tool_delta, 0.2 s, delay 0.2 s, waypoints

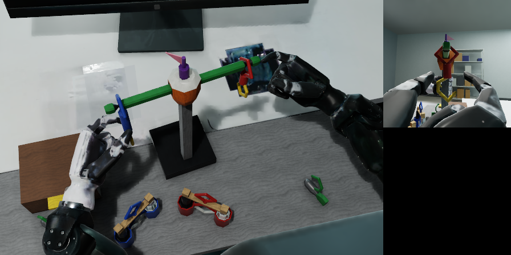R 147 617 454, -82 -48 -31, -35 -2 94, 40, tips 3 84 174, 5 147 186, -7 91 119, -27 92 121, -46 95 119. L -113 632 347, 80 -50 32, -38 -2 92, 13, tips 14 108 163, 16 147 169, 22 103 108, 41 105 108, 58 110 104. Camera 868, 0 88 48, 100 0 0

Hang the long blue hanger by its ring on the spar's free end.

R500500500501500500505t500501500i500500500 L510500490499502498490t500500500
